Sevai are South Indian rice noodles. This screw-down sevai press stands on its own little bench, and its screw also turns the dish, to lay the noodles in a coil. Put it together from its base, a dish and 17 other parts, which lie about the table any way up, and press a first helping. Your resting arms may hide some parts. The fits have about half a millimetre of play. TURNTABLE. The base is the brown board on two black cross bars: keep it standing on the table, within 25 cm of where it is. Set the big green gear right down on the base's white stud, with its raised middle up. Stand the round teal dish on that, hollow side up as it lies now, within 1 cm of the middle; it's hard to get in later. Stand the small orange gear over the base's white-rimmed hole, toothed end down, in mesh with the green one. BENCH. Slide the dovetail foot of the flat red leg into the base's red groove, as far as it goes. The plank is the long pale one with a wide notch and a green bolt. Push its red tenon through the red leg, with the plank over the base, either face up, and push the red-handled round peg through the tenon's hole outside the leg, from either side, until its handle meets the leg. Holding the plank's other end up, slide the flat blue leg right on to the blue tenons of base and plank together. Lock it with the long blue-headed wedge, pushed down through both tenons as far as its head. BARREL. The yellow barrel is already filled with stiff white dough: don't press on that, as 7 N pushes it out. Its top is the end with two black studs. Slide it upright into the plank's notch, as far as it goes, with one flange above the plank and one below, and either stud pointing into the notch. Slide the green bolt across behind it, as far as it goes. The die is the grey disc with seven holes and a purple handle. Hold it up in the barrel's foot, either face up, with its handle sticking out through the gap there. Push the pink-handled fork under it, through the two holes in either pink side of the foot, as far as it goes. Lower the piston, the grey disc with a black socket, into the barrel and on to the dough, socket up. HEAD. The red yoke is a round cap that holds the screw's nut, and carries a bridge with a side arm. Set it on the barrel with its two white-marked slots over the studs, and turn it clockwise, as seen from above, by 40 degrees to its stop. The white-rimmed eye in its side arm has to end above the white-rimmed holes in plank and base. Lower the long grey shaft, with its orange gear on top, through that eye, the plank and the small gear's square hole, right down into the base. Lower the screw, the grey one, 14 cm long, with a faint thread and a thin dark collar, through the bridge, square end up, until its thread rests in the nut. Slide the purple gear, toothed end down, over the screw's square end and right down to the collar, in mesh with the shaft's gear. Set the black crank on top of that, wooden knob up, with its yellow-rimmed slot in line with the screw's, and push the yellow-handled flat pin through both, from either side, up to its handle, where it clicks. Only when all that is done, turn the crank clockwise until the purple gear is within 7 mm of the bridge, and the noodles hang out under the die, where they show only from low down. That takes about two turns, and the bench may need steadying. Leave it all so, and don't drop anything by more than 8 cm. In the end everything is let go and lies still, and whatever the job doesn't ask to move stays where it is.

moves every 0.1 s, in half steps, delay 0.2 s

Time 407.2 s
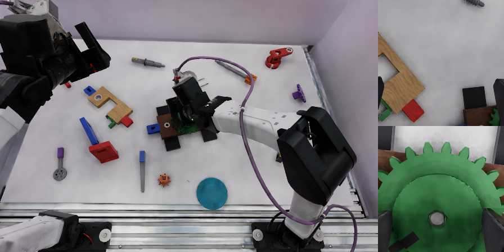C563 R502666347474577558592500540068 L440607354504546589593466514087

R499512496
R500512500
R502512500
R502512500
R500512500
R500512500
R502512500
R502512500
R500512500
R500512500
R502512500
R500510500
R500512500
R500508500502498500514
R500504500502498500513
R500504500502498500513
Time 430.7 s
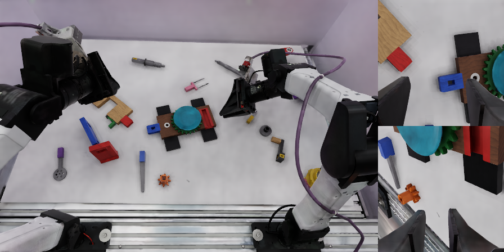C563 R533650341425565510566575508018 L452617339513560579594466510042

R560484491529508468500 L542558420474510504500
R550484496526508473500 L527550436479506505500
R553480497526508473500 L522550437479504507500
R555482499526508471500 L521550435480502509500
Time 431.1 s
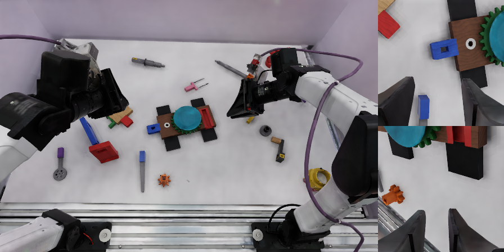C563 R538647339432571518573568511018 L459623330518568571594467507038

R564484492525510469500 L530558422478504512500
R554486495522508472500 L522548437482502509500
R554482495524510471500 L516548438482500511500
R556484492521510470500 L515550437483500515500
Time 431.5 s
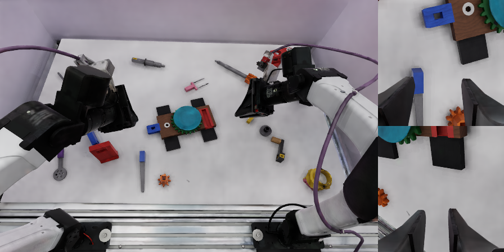C563 R544644338439574528579560514018 L465630322520574564595470504038

R565486486521514468500 L525558426482502517500
R556488492520512472500 L518550438485502514500
R558486492519512470500 L510552442486498518500
R559486490519512469500 L510558442486498520500
